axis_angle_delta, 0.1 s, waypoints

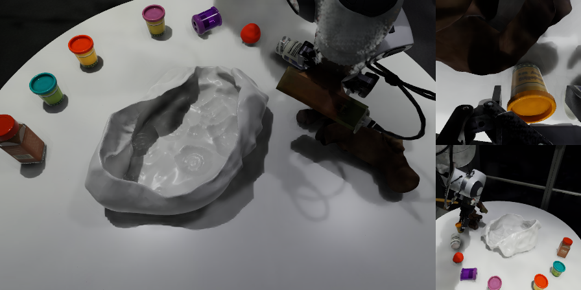R 593 274 38, -34 22 -92, -56 -83 1, 71. Camera 1008 52 563, -46 0 -89, -1 100 0

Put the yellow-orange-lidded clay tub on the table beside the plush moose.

position: -0.1 0.2 0.4; rotation: 0.68 0.39 -0.62 0.5; gripper: 7.2
